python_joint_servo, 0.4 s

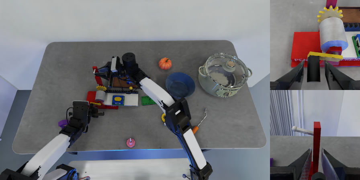R joints 36 140 124 5 -51 -12, 466 179 227, 6 99 -14, 100 -6 1, 14. L joints -19 68 30 1 -12 -9, 335 226 99, 76 -5 -64, -6 -100 1, 30. Camera -2 3 914, 47 -1 -88, -3 -100 0
right.servo_j([0.631, 2.448, 2.158, 0.080, -0.894, -0.209])
right.gripper.move(0.014)
left.servo_j([-0.326, 1.182, 0.522, 0.011, -0.211, -0.161])
left.gripper.move(0.030)

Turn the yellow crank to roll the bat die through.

right.servo_j([0.631, 2.449, 2.163, 0.076, -0.896, -0.208])
right.gripper.move(0.000)
left.servo_j([-0.326, 1.182, 0.512, 0.021, -0.210, -0.157])
left.gripper.move(0.016)
